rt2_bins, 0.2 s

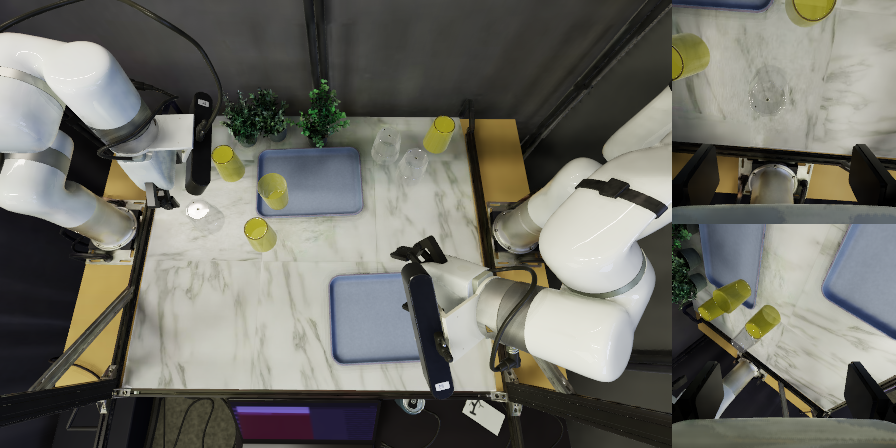R -179 -169 302, 36 53 -77, -80 -26 -55, 89. L 8 265 275, -2 9 -100, -99 -11 1, 89. Camera -282 -56 872, 33 0 -94, 1 -100 0

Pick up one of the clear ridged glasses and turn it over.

0 128 128 128 128 128 128 0 139 137 56 158 132 157 0
